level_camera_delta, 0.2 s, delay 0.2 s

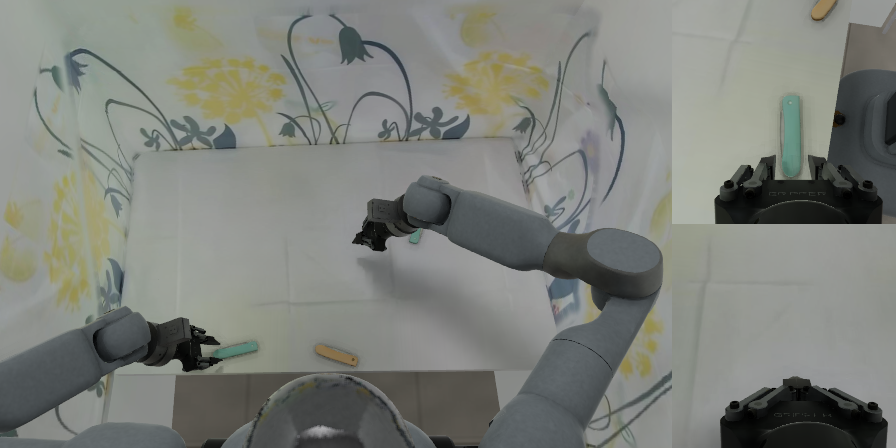R 64 1169 483, -44 89 10, -2 -12 99, 0. L -242 1207 233, 41 91 10, 24 0 -97, 35. Camera 1237, 2 91 41, 100 -2 0

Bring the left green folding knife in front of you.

R499500500500500500500 L499508500500500500499
